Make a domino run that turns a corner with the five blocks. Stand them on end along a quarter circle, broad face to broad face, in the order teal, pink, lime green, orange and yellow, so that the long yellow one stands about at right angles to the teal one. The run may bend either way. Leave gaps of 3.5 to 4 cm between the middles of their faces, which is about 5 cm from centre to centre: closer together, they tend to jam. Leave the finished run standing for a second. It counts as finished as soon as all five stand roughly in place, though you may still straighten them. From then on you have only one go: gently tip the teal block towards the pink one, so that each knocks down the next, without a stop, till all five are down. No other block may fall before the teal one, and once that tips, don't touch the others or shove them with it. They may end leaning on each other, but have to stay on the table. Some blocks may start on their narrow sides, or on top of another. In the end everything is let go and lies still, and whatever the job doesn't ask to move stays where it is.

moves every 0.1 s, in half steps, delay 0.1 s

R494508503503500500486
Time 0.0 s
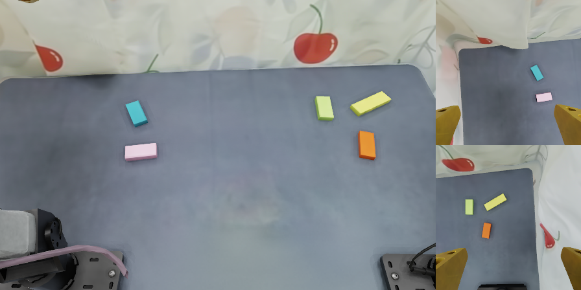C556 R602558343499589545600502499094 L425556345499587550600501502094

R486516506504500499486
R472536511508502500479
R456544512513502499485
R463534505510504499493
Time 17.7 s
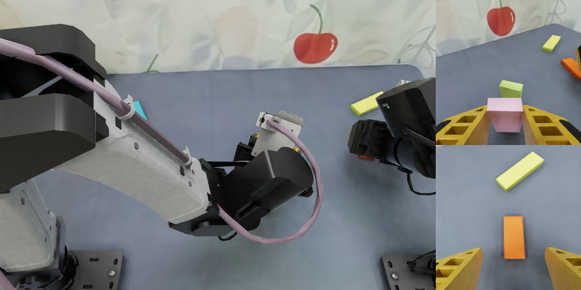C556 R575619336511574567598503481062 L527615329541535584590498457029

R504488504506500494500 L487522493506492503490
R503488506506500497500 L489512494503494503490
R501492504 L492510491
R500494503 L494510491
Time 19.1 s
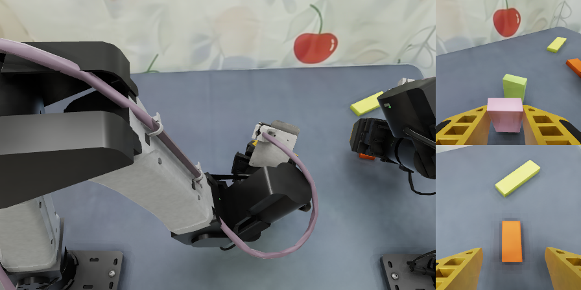C556 R575618337512571569598502481062 L525617328537532587592499461029

R506554492 L494522491
R509562486492500494500 L496520496500496503490
R507554487492500494500 L501514499
R507538490493500496500 L503506500
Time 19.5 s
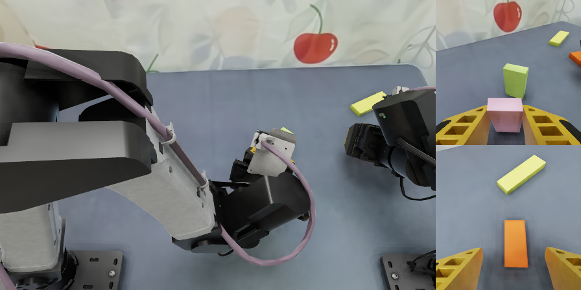C556 R574623337511570571598504481062 L524621327536533587593501462029

R506534492493502496500 L507502501
R504532493496502496500 L507498501
R507534493494502494500 L508500503
R509532492493502496500 L510502501
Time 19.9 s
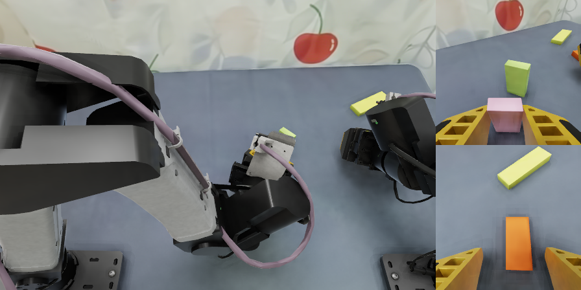C556 R574627338511570571598503482062 L524622327534533588593501463029

R509526492494502497500 L510502501
R509526492 L510502501
R509526492494502497500 L510502501
R509524492494502497500 L510502501
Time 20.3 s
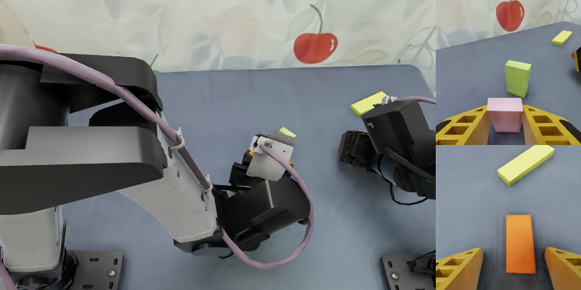C556 R574629338511570570598503482062 L524622327534532588593501464029

R509520492494502497500 L508502500
R510516490494502497500 L507502499
R510516490494502497500 L506502500
R510514490 L504502499
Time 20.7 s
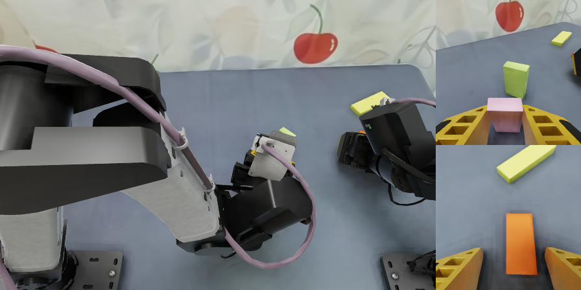C556 R573630338511570570598502482062 L525622327534532588593500464029

R510514490
R507512493
R506508494
R503504497
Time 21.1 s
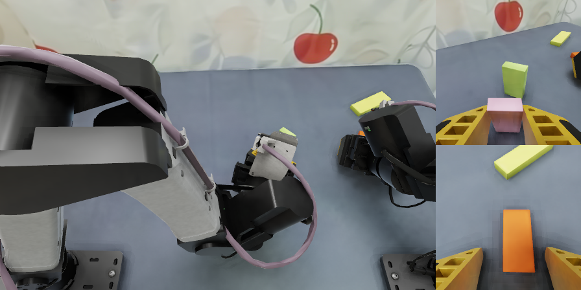C556 R574631337512571569598501482062 L525622327534532588593500464029

R501502499
hold
hold
R500502500500500500460 L500500500500500500534
R500502500500500500460 L499500501500500500534
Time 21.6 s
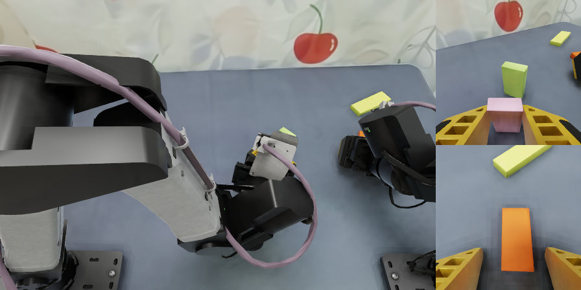C556 R574631337512572569598501482052 L525622327535532588593500463032

R500500500500500500460 L499500501500498500526
R500498500501500501471 L497494503
R500498500501500501472 L497492503
R500498500501500501472 L499490504
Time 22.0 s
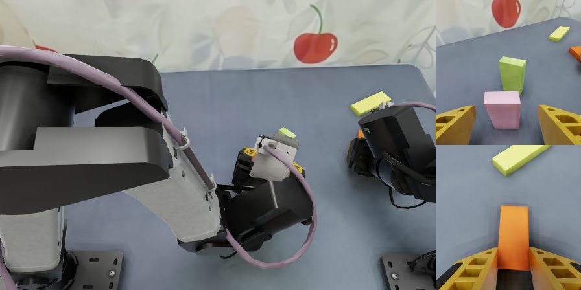C556 R574632337513572568598500482029 L525623326535534587592501462062

R496480507503500503490 L494482494503498497500
R491462511507500504490 L490472484
R486442514508500506490 L487458473
R477424520510498507490 L486440469503500494500
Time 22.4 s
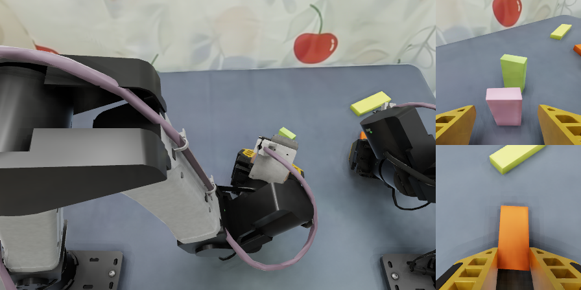C556 R575631335513573567598499482029 L524623325534535587593503462062

R479426527507504510490 L463430477503494492500
R481436527504506513490 L441430485500488492500
R484450524500510514490 L428432492500486492500
R483458520494510520490 L425446509497478489500
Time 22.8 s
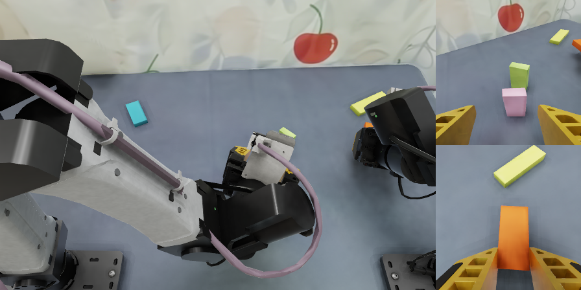C556 R574624336514574566598500480029 L519614322532536588593504464062

R479460521491512523490 L419464526497474489500
R476466518489512525490 L415478536496468490500
R474472517491510523490 L426484536497472491500
R474476514489510523490 L428486538499474490500
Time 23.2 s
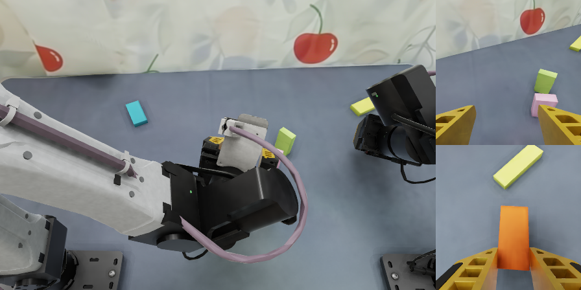C556 R573620337512579559596505474029 L508609324522538590597503475062

R472476514486512523490 L419492540497474491500
R472474517484512524490 L406496545496472496500
R473476518489510523490 L428496532496478496500
R473480515489510523490 L433500532494480497500
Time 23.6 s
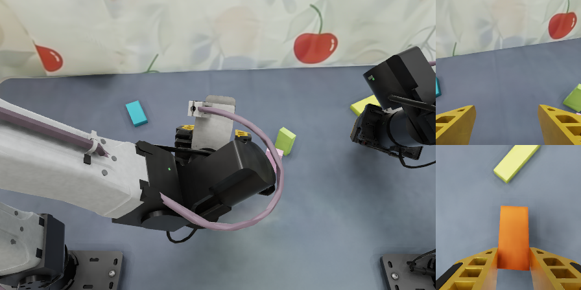C556 R571619338510586550594509467029 L497607331510539592599500489062

R470482513483510523490 L428506535494478497500
R467482512481512524490 L415510542492474497500
R470482515487510521490 L438510528493482499500
R470480515489510523490 L440512528493484499500
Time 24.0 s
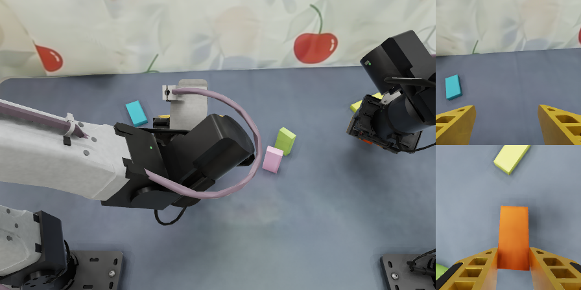C556 R569618338506591541591512460029 L486607338498541591600499502062

R472480514486512523490 L433516532493482499500
R467478515483514525490 L419516540492476500500
R470480515489510520490 L443510528494484500500
R470480515489510523490 L446512528493486499500
